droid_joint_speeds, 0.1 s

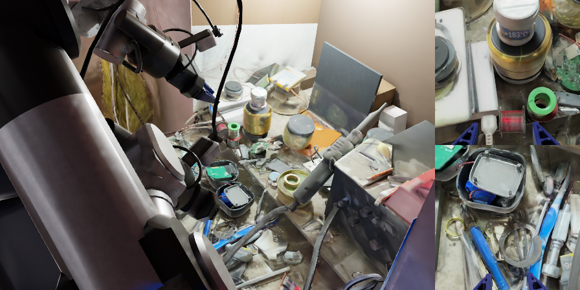R joints -18 -53 70 -131 9 65 -25, 256 -121 110, 57 23 -79, 39 -92 1, 26. L joints -20 41 -45 -121 0 68 35, 408 128 166, 70 -13 -70, -19 -98 -1, 39. Camera -5 -621 779, 37 65 -67, 87 -49 0

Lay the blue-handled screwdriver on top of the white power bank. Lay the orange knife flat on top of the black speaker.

[0.04, -0.13, 0.12, 0.14, 0.26, -0.45, -0.08, 0.75, 0.31, 0.49, -0.02, -0.33, 0.15, -0.34, 0.10, 0.63]
